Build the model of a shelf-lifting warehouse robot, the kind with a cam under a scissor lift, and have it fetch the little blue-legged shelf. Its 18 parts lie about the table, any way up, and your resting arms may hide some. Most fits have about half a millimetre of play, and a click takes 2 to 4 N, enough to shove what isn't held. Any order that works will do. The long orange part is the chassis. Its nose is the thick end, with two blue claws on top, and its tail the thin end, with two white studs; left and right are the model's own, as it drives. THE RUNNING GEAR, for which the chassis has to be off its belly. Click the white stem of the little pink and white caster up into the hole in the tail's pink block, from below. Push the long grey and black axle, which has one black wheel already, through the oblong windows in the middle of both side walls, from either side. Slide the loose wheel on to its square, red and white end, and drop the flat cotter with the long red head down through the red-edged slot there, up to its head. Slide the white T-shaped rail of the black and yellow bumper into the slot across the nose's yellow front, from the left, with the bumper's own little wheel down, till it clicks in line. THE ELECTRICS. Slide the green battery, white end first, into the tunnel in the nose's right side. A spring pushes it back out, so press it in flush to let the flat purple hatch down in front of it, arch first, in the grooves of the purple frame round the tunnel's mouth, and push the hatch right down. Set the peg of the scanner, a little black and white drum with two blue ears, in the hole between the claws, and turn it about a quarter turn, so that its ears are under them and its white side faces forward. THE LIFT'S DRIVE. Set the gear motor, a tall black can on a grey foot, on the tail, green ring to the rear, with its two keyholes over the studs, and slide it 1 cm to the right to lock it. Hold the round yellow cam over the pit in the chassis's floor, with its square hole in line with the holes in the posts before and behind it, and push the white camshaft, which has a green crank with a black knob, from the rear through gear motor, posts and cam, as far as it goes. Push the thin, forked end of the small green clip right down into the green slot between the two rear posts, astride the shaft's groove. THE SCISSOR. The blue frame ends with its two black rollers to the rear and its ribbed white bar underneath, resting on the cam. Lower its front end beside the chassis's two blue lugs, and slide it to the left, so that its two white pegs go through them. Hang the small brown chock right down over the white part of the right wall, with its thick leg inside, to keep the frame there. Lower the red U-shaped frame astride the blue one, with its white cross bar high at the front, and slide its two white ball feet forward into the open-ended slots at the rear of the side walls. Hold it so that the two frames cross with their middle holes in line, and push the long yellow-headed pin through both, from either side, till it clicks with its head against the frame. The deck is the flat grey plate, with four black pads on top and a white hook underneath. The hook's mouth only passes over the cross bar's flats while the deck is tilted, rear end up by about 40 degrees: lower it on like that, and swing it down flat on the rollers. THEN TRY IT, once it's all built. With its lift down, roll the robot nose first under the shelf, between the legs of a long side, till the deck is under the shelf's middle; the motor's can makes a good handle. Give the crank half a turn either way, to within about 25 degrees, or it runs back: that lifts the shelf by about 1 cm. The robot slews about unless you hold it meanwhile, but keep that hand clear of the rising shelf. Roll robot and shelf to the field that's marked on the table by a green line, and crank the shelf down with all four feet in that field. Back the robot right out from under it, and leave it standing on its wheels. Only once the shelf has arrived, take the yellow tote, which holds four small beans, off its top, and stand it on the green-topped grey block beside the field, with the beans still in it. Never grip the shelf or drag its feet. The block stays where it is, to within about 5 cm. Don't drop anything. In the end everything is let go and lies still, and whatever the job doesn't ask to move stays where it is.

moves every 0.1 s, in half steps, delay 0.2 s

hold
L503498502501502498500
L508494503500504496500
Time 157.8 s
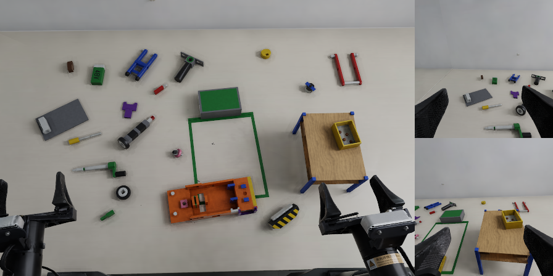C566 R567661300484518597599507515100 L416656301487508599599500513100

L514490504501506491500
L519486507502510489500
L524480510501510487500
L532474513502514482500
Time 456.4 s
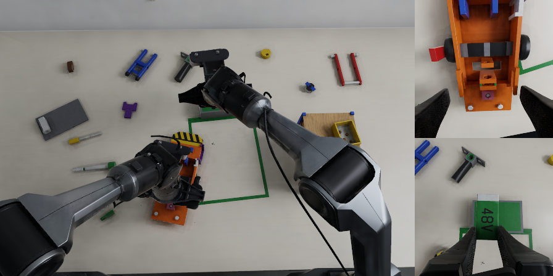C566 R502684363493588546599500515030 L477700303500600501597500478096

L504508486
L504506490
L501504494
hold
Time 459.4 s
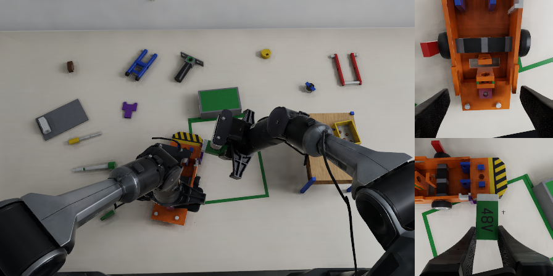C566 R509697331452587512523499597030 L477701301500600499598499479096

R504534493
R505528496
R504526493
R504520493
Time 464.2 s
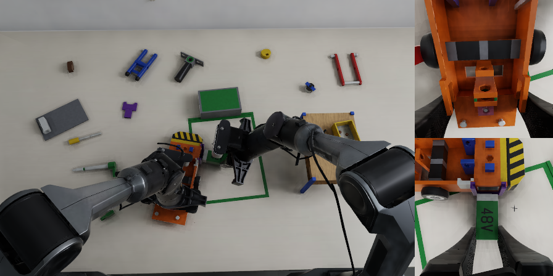C566 R510707329453588506516502599029 L478709301501600499598499479080

R497496501
hold
hold
hold
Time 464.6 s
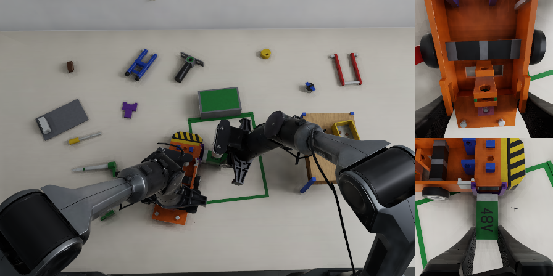C566 R509706329453588505516502599029 L478709301501600499598499479080

hold
R498500503
R495498504499502502490
R496498502
hold
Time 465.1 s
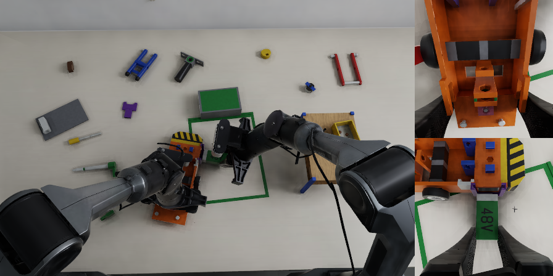C566 R509706330452588505516502599029 L478709301501600499598499479080

hold
hold
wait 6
R497500501
R497500501
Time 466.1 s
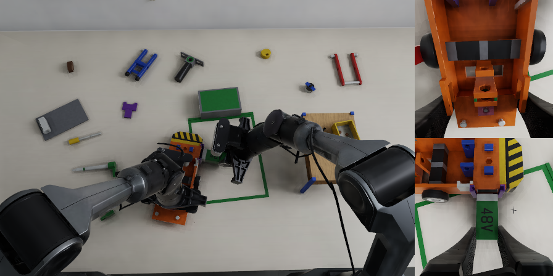C566 R509706330452588505516503599029 L478709301501600499598499479080

R494500501
R493500500
R492500502
R492502502
R490500501
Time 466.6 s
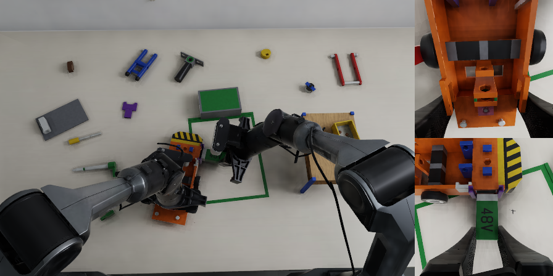C566 R509706330452588505517503598029 L478709301501600499598499479080

R490500501
R490500501
R490502501
R492502502
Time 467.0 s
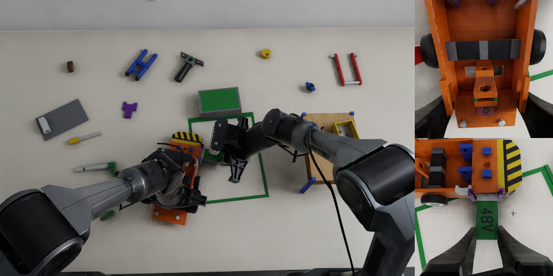C566 R507706330452587505518504598029 L478709301501600499598499479080

R494500501
R494502501
R494502501
R494502501
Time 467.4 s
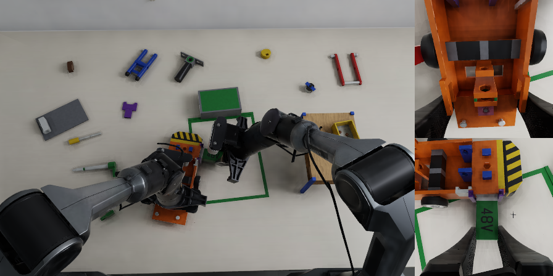C566 R507706331452587505518504598029 L478709301501600499598499480080

R497502501
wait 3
R499500497
R503500495
R503500495
R503500495
R501500494
R501502494
R499502494 L499502497
R498502496
R496500495
R495500497
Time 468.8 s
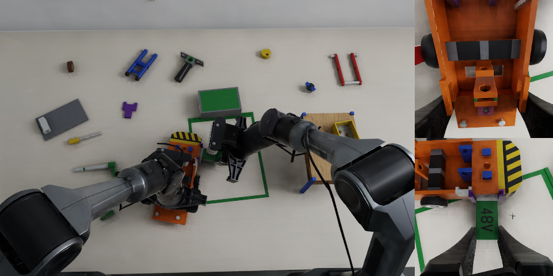C566 R507706331452588506517503598029 L478709301501600499598499481080

R494500499
R492500497
R492500497
R494500499
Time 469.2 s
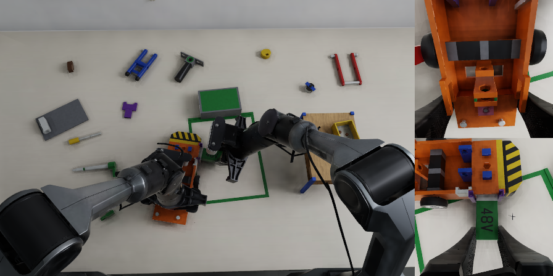C566 R506706331452588506517503598029 L478709301501600499598499482080

R494500499 L499502497500506500490
R494500499 L499502497498506499490
R494500499 L499502497500506500490
R494500499 L498502499500506500490
R494500499 L498502499500506500490
R495502497 L499502497500506500490
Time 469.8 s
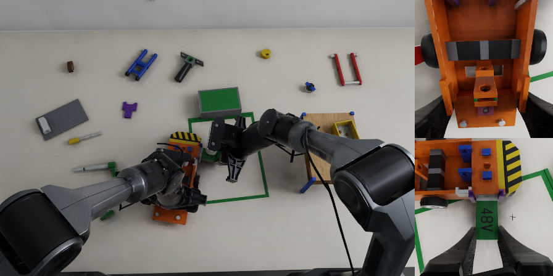C566 R506706331452588506517502599029 L478709301501600499598499482080

R495500497 L499502497500506500490
R494500499 L498502499500506500490
R494500499 L498502499500506500490
R494500499 L498502499500506500490
R499500497 L498502499500506500490
R502500497 L498502499500506500490
R507500497 L498502499500506500490
R510500495 L498502499500506500490
R512498496 L498502499500506500490
R513498494 L498502499500506500490
R512498496
R511498497
R513498498
R511498497
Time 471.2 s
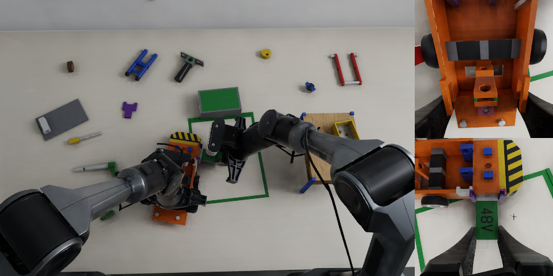C566 R506706330452588506516502599029 L478709301501600499598499481080

R511498497
R508498498
R507498500
R504498500
hold
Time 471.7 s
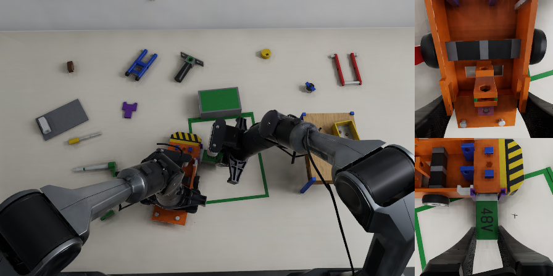C566 R507706330452588505516503599029 L478709301501600499598499481080

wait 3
R498498503500498500490
R497498505
R497498505
R497500505
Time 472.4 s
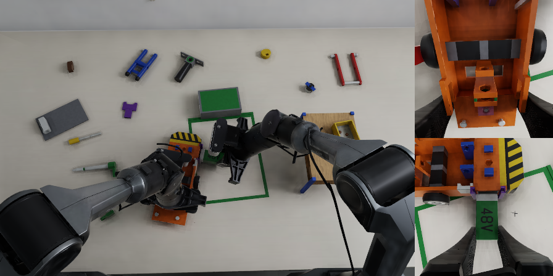C566 R507706330452588505517504599029 L478709301501600499598499481080

R497500505
R497500505
R498502503
R501504503
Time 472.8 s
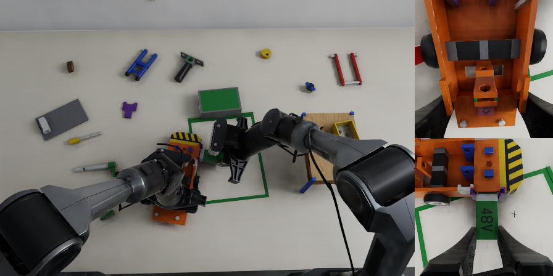C566 R507706330452587505516504599029 L478709301501600499598499481080

R499504502
hold
hold
hold
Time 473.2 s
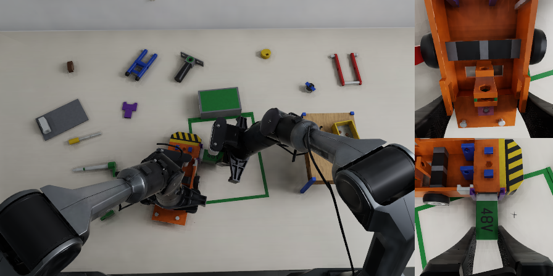C566 R507706330452588504515504599029 L478709301501600499598499481080

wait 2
R498500503
R496500502
R496500502
R494500501
R494500501
R493498500
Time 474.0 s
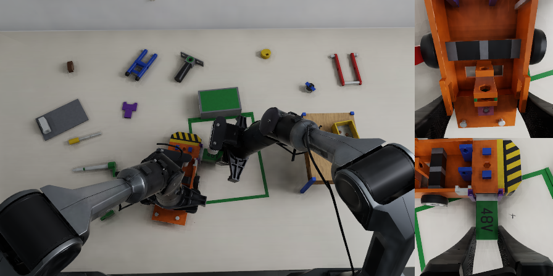C566 R507706331452588505516504599029 L478709301501600499598499480080

R492498502
R492498502
R492498502
R493498500
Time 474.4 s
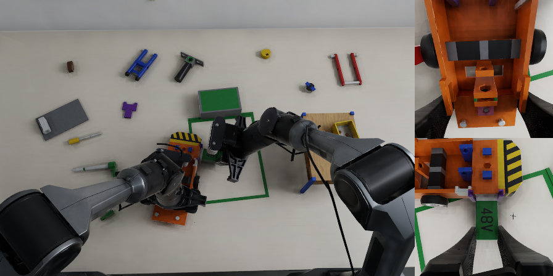C566 R507706331452588504516503599029 L478709301501600499598499481080

R494498501
R494498501
R494498501
R494498501
R494498501
R494498501
R496498500
hold
L501502498500506500490
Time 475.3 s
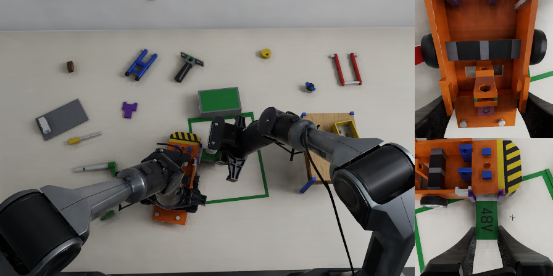C566 R506706331452588505516503599029 L478709301501600499598499482080

hold
R499498497
R503498495 L501502498500506500490
R503498495 L501502498500506500490
R503498492
R503500492 L501502498500506500490
R503502492 L501502498500506500490
R503502495 L501502498500506500490
R504504498 L501502498500506500490
R504502498 L501502498500506500490
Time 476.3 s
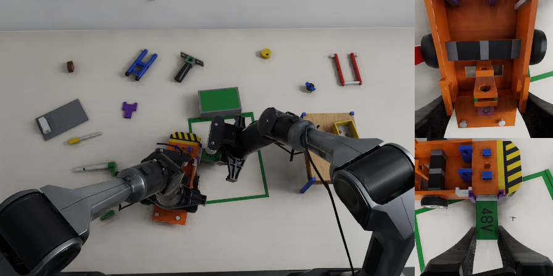C566 R506706331452588505516503599029 L478709301501600499598499482080

R504502500 L501502498500506500490
R503500502 L501502498500506500490
R503496502 L501502498500506500490
R502496501 L501502498500506500490
R501496498 L501502498500506500490
R499496497 L501502498500506500490
R500498496 L501502498500506500490
R499500497 L501502498500506500490
L501502498500506500490
R498500499 L501502498500506500490
R496500500 L501502498500506500490
L501502498500506500490
L501502498500506500490
L501502498500506500490
L501502498500506500490
R501500498500496504490 L501502498500508500490
R504502498500494507490 L501502498500508500490
R504502500496490507490 L501502498500508500490
R504502500492488505490 L501502498500508500490
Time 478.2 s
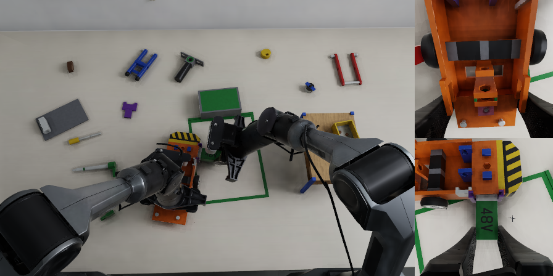C566 R506706331452587505515503599029 L478709301501600499598499483080

R503498499495492497490 L501502498500508500490
R501496498499496490490 L501502498500508500490
R501496494503504488490 L501502498500508500490
R501496491505510489490 L501502498500508500490
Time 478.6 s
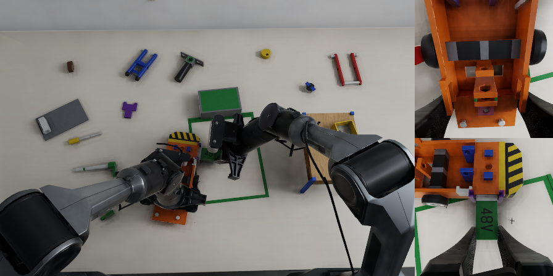C566 R506706332450587501510504599029 L478709301501600499599499483080

R501500491500512496490 L501502498500508500490
R500502488496514502490 L501502498500508500490
R504504490492510509490 L501502498500508500490
R509506494492508514490 L501502498500508500490
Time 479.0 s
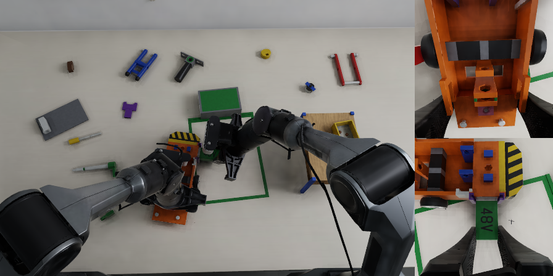C566 R505706332455589505513501599029 L478709301501600499598499483080

R509506496494502513490 L501502498500508500490
R508506498500496512490 L501502498500508500490
R508504498502492504490 L501502498500508500490
R508500498504490498490 L501502498500508500490
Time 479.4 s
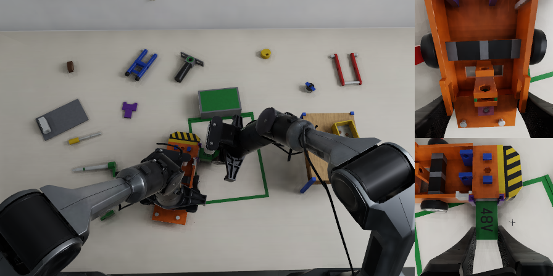C566 R504706331450586505514502599029 L478709301501600499598499483080

R508498498496492491490 L501502498500508500490
R508496498491494488490
R509496496488502488490
R510498492486508489490 L499502497499506502490
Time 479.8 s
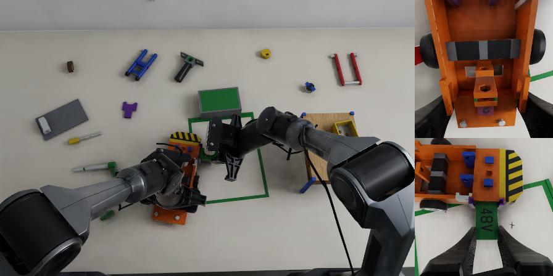C566 R504706332450587505511501599029 L478709301501600499598499481080

R511502490492510497490 L499502497499508502490
R512504488498510503490 L499502497499508502490
R511506490497508505490 L499502497499508502490
R510504495497502505490 L499502497499508502490
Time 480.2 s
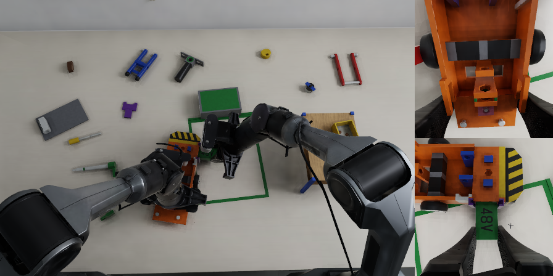C566 R504705332454589503512502599029 L478709301501600499598499483080

R510504495 L498502499499508502490
R512502496 L499502497499506502490
R513502494
R515502495
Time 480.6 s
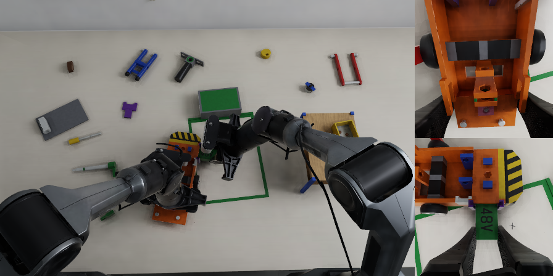C566 R503706332452587505514503599029 L478709301501600499598499482080

R513502494
R511502493
R511502493
R510502495
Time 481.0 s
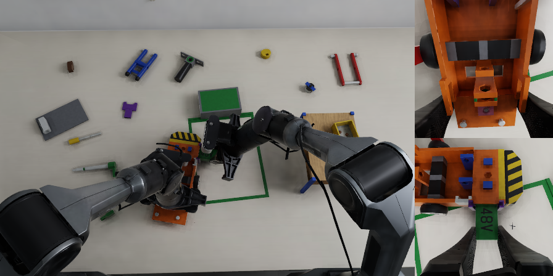C566 R503706332451587504514503599029 L478709301501600499598499481080

R510502495
R509502496
R508502495
R505502496
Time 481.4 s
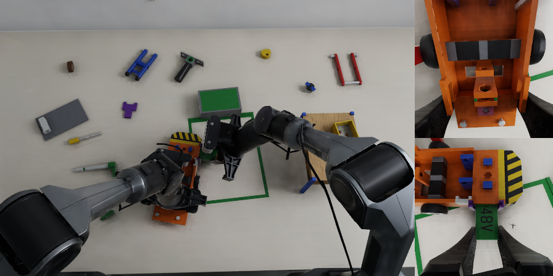C566 R504706331451587504514503599029 L478709301501600499598499481080

R504502498 L496502500
L496502500
L496502500
L496502500
L494502499
L493504500
L493504500
L493502500
L494502499
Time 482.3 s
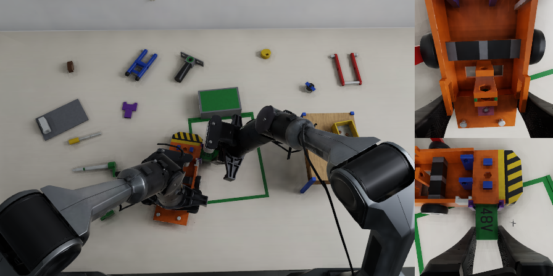C566 R504706331451587504514504599029 L479708301502600499598498481080

L494502499
R497502498503500499490 L493504500
R494502499506502499490 L493504500
R491502499506502499490 L493502500
R488502500506504499490 L494502499
R485502502506502499490 L494504499
R482502503506502499490 L493504500
R476502504 L493502500
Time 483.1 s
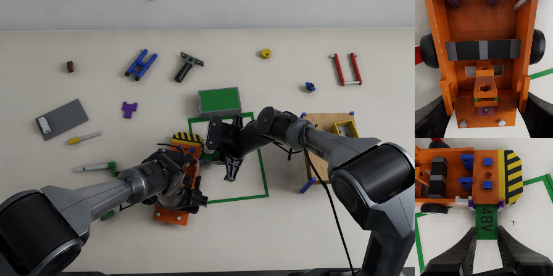C566 R505706331451587504515504599029 L479708301502600499598498480080

R474502505 L494502501
R471502505 L494504501
R468502506503504502490 L494504501
R469502504503504502490 L494502501
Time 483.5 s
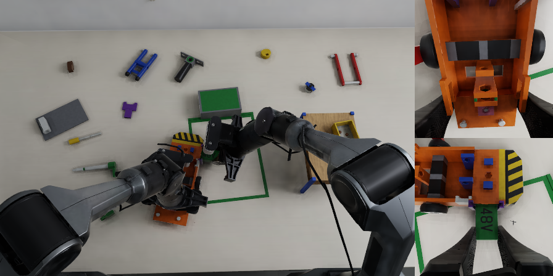C566 R505706331452588505514503599029 L479708301502600499598498479080

R469502504503504502490 L494502501
R471504505503504502490 L494504501
R471504505503504502490 L494504501
R471504505505504503490 L494502501
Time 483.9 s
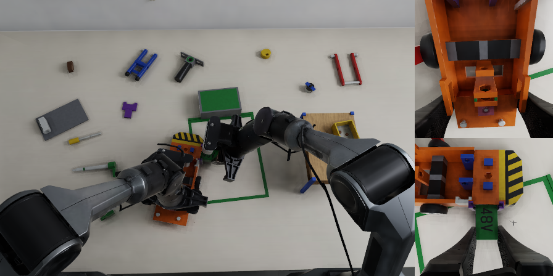C566 R504706331453588505515503599029 L479708301502600499598498480080

R471504505505504503490 L494502501
R476504504 L494504501
R483502504 L494504501
R493502503 L494504501
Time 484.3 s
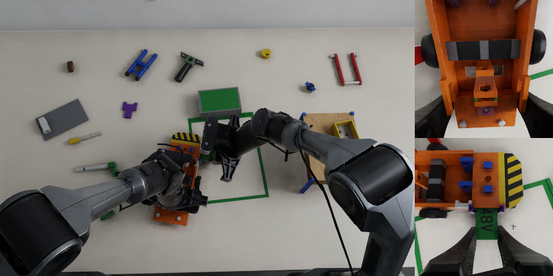C566 R502706331453588506515501599029 L479708301502600499598498481080

L494502501
L494502501
L494504501
L494504501
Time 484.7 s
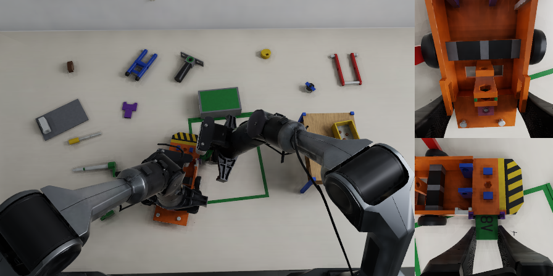C566 R500706331452587507516501599029 L479708301501600499598498481080

R502500501500500500516 L494502501
R500500500500500500516 L494502501
R503496499500500500514 L496502500
R507484504 L496504500
R520464505 L497502501
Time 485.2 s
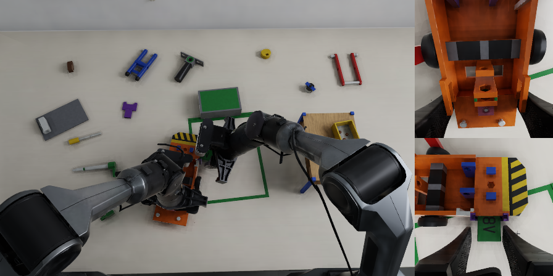C566 R500707331452588506515501599043 L478708301501600499598499480080

R528448503
R536436503
R542434505
R535452505 L502500501500498500516
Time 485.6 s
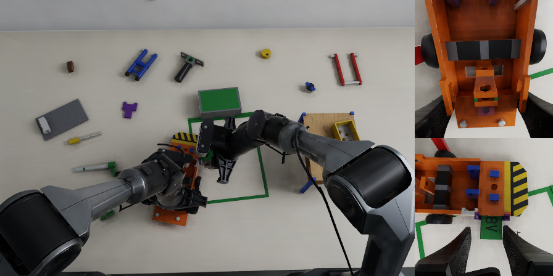C566 R501704330452587506513501599043 L478708301501600499598499479080

R526468504 L504498500501496498516
R518482504 L503494499501496498514
R516486505 L503484502
R515486507 L502458504
